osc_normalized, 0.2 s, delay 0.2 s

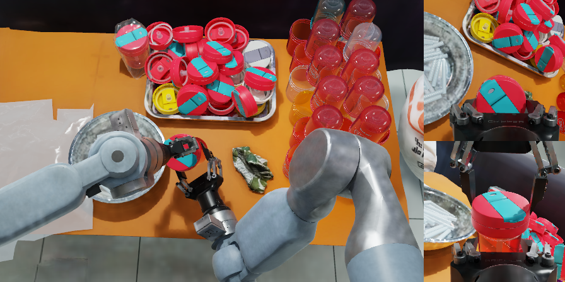R 482 52 101, 91 34 -24, 41 -81 43, 72. L 464 69 153, 37 -28 -88, 23 -89 38, 82. Camera 115 2 1086, 37 0 -93, -1 -100 0

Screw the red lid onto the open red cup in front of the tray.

[0.001, -0.003, 0.000, 0.000, 0.000, 0.000, -0.18, 0.010, -0.008, -0.027, 0.000, 0.000, 0.000, -0.36]
